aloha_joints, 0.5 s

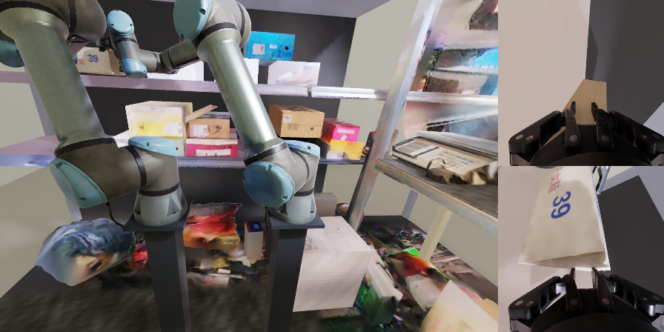R joints 140 -58 70 -170 -114 112, 539 482 56, 85 39 -35, 40 -4 92, 38. L joints 139 -61 73 -140 -160 132, 561 678 61, 85 -45 -27, 31 2 95, 37. Camera -565 -1 -2, 93 -10 -36, -8 -100 5
[2.432, -1.060, 1.267, -2.436, -2.790, 2.302, 0.43, 2.443, -1.012, 1.220, -2.960, -1.985, 1.951, 0.44]

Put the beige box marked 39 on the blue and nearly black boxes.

[2.413, -1.097, 1.294, -2.447, -2.795, 2.286, 0.43, 2.429, -1.056, 1.259, -2.963, -1.963, 1.944, 0.43]
